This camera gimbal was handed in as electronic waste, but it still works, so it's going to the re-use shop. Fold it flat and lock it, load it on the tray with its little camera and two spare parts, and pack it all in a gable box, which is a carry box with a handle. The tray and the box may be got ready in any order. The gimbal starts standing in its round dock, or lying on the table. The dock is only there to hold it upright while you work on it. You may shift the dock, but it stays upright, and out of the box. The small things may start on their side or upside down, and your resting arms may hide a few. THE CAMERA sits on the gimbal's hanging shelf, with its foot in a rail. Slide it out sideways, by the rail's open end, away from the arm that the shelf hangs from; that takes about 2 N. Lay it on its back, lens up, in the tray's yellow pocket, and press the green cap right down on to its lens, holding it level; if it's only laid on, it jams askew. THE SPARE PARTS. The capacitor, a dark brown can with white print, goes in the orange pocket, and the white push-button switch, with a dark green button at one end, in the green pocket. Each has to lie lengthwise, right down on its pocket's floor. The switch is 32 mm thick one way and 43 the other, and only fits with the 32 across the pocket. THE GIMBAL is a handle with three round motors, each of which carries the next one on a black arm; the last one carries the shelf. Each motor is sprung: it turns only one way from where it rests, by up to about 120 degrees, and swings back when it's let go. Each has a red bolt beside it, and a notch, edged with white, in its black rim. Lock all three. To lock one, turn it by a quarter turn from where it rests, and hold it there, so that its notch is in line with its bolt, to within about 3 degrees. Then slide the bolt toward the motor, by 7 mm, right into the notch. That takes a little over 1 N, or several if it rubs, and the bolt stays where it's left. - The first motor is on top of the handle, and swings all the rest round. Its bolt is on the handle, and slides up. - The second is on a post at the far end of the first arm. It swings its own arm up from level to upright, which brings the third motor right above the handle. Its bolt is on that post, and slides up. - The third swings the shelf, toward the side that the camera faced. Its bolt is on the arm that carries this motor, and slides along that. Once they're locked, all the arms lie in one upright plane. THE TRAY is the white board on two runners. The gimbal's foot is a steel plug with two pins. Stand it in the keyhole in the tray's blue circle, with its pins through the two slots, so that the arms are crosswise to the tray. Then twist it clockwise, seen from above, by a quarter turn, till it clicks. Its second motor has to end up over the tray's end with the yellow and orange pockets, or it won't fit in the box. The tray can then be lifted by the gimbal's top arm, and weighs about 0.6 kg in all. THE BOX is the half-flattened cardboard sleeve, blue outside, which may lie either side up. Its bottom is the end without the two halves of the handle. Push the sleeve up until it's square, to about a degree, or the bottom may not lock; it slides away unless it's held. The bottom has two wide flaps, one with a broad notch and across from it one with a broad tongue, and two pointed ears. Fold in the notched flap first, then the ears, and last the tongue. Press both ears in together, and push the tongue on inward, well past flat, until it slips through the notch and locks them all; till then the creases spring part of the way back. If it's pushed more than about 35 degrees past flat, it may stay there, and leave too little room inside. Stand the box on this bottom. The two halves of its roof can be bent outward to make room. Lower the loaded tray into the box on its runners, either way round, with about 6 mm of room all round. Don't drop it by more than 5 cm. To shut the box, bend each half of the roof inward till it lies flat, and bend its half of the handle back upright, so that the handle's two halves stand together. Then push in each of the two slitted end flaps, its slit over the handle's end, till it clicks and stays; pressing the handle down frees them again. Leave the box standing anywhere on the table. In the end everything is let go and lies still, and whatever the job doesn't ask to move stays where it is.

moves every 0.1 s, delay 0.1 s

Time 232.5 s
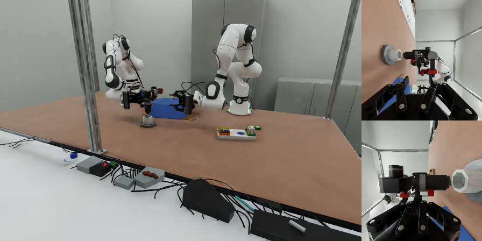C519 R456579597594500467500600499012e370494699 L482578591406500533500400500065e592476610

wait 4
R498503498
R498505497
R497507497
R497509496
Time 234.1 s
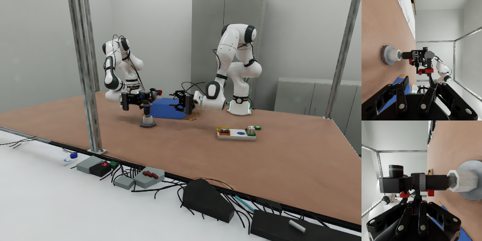C519 R454583597594501466499600500012e370495698 L482578590406499533501400500065e592476610

R504513494
R503511494
R503509493
R503509493
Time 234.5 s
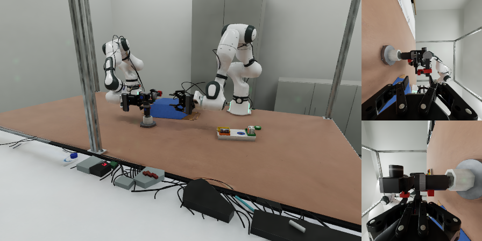C519 R454584597594501466499600501012e370495698 L482578590406499533501400500065e592476610

R504508493
R504508493
R504508493
R504508493
R504506493
R503503493
R503499494
R502496495
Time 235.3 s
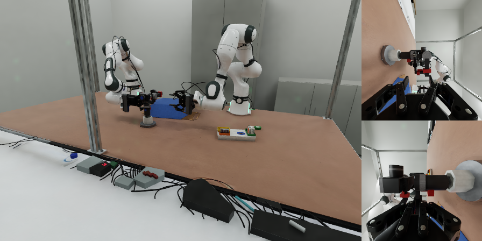C519 R454585596594501466499600500012e370497697 L482578590406499533501400500065e592476610

R501495496
R501496497
R502497498
R502498499
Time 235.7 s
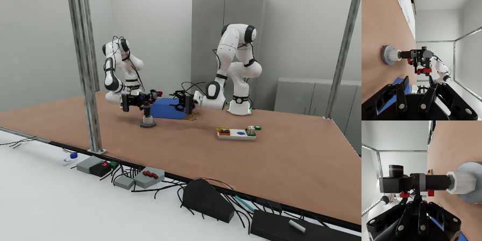C519 R455584596594501466499600499012e370497697 L482578590406499533500400500065e592476610

R502498499
R502498499
R501499499
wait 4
R500502499
R500504499
R500506499
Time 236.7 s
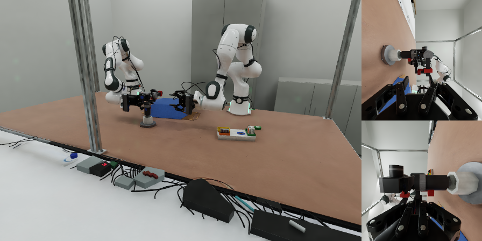C519 R455584596594500467499600498012e370497697 L482578590406499533500400500065e592476610

R501507500
R501508500
R501508500
R501505499
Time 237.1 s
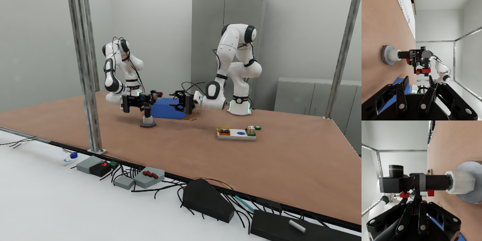C519 R455586596594500467499600499012e370498696 L482578590406499533500400500065e592476610

R501503499
hold
hold
hold
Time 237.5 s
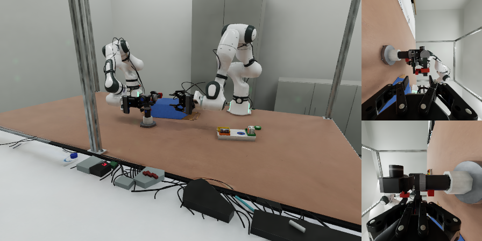C519 R455587595594500467500600500012e370499696 L482578590406499533500400500065e592476610

hold
R500503500
R500505500
R500507499
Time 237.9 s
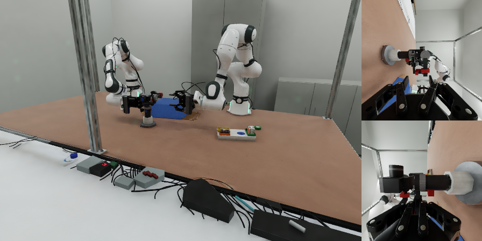C519 R455587596594500467500600499012e370499696 L482578590406499533500400500065e592476610

R500508499
R500508499
R499508499
R499507500
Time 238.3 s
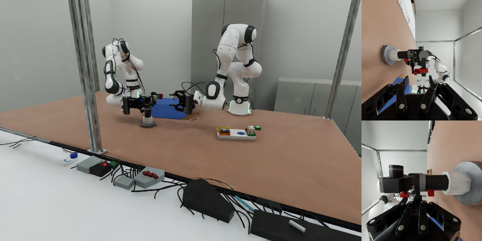C519 R455588595594500467500600498012e370501695 L482578590406499533500400500065e592476610

R499507500
R499507500
R499507499
R499507499
R499507499
R499507499
R499507500
R499506499
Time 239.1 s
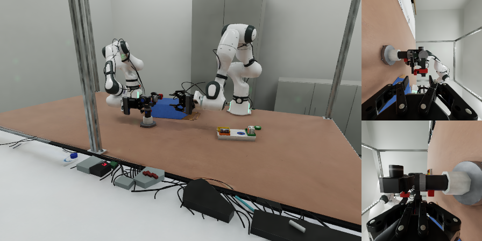C519 R455589596594499467500600498012e370501695 L482578590406499533500400500065e592476610

R499502499
hold
R500496500
R500495500
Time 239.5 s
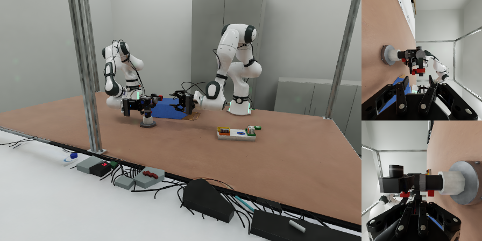C519 R455591595594499467501600499012e369503694 L482578590406499533500400500065e592476610

R500495500
R500496500
R500496500
R500496500
R500496500
R500496500
R500496500
R500496500
R500496500
R500496500
R500496500
R499496501
R499497501
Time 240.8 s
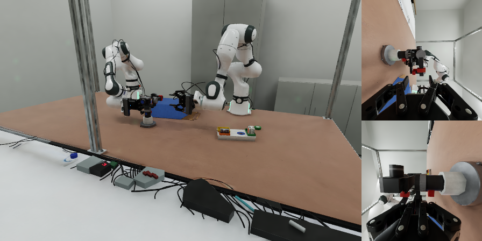C519 R455591595594500467500600498012e370503694 L482578590406499533500400500065e592476610

R499499502
R499500502
R499501502
R499501502
R498503502
R498505502
R498507502
R498509502
R498511503
R498512502
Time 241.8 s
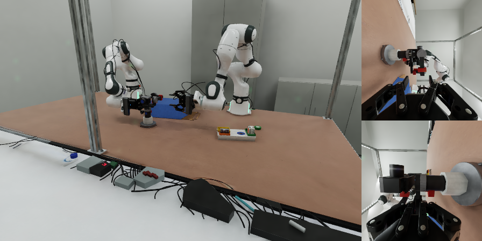C519 R456590595594500467499600498012e370502694 L483578590406499533500400500065e592476610

R498511502
R498511502
R498511502
R498511502
R498511502
R498511502
R498510502
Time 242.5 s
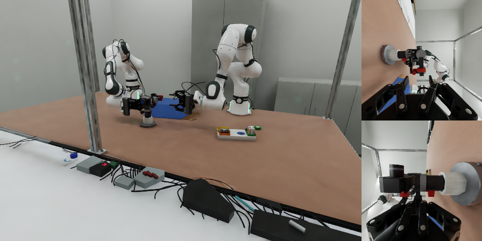C519 R455591595594501467499600498012e370502694 L483578590406499533500400500065e592476610

R499507501
R499503500
hold
R500498499
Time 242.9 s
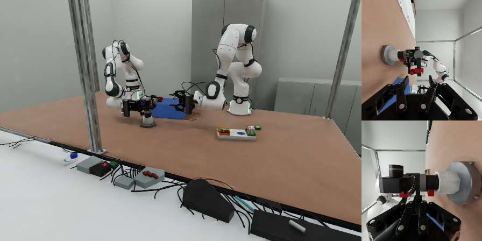C519 R455594596594501467499600499012e370504694 L483578590406499533500400500065e592476610

R500497499
R500497499
R500498499
R500499499
R500500499
R500501499
R500501499500500499522
R500501499500500499522
R500501499500500499522
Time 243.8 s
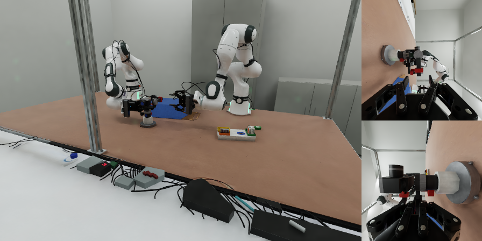C519 R455594596594501467499600499018e370504694 L483578590406499533500400500065e592476610

R500502499500500499511
R499503500
R499503500
R499503500
R499503500
R499503500
R499502500
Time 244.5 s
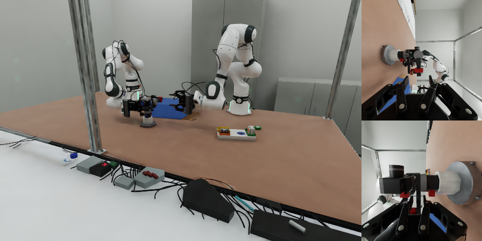C519 R455594596594500467500600499034e370504693 L483578590406499533500400500065e592476610

hold
hold
hold
R487500505
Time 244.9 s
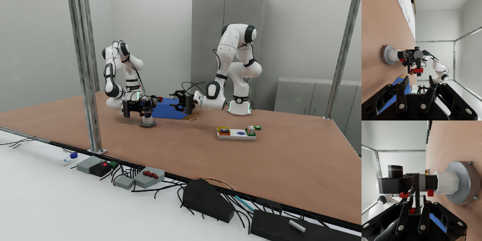C519 R455594596594500467500600499034e370505693 L483578590406499533500400500065e592476610

R473500510
R460500515
R453501521
R453498522501499501531
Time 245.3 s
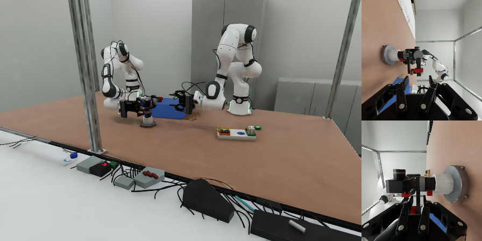C519 R448594596594499466501600498034e367505694 L483578590406499533500400500065e592476610

R458494522502499501531
R471490518510499499529
R483488515517498497516
R492487512524498495500
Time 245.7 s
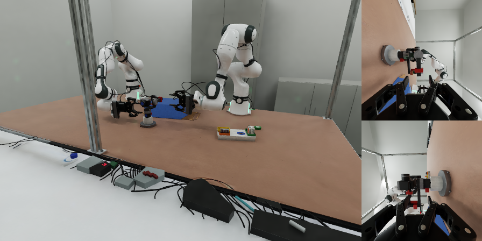C519 R435595598594496465504600502063e360504695 L483578590406499533500400500065e592476610

R495487511527497494500
R495487510528497494500
R493487509528498494500
R492486508528498493500
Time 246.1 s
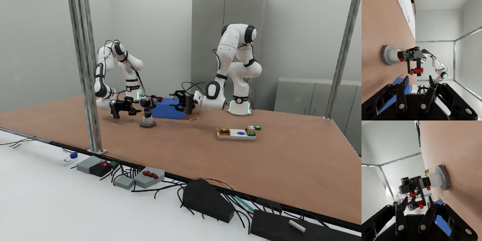C519 R433593597594497466513596526065e359503696 L483578590406499533500400500065e592476610

R491486507528498493500
R491486507528498493500
R492486506528498493500
R492486506528498493500
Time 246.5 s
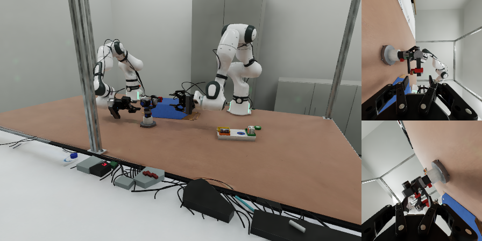C519 R431590596594497466521584550065e359501697 L483578590406499533500400500065e592476610

R492485505528498493500
R492485504528498493500
R492485504528498493500
R493485503528498493500
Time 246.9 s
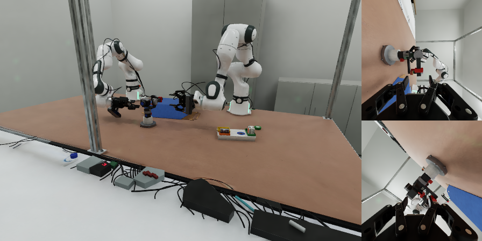C519 R429587595594497466527568568065e358500698 L483578590406499533500400500065e592476610

R493486503528498493500
R493486502527498493500
R492486502527498493500
R492486501527498493500
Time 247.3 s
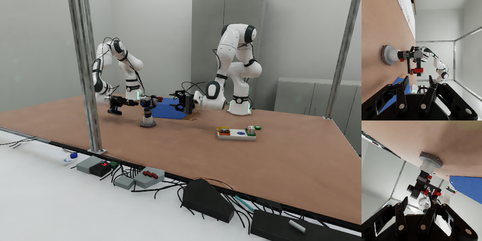C519 R427584594594497466532541585065e358499699 L483578590406499533500400500065e592476610

R492486501528498493500
R492485500528498493500
R492485501528498493500
R494488502520499496500
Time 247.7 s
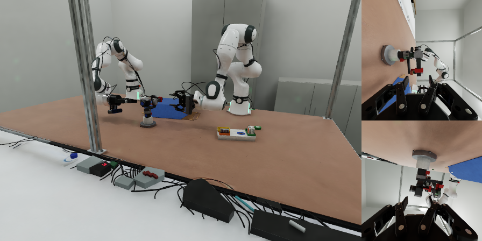C519 R425582592594497466534514593065e357498699 L483578590406499533500400500065e592476610

R497491504512499499500
R498494506507499501500
R499495506505499501500
R499496506504499502500
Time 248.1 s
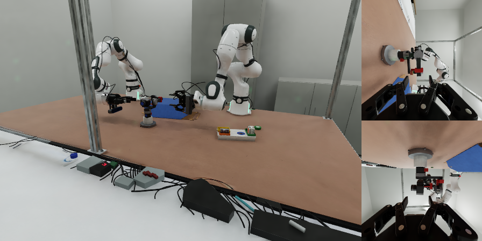C519 R424580592594498466534502594065e357497700 L483578590406499533500400500065e592476610

R499496506503499502500
R499496506503499502500
R499496506503499502500
R499496506503499502500
R499496506503499502500
R499496506503499502500
R500496506503499502500
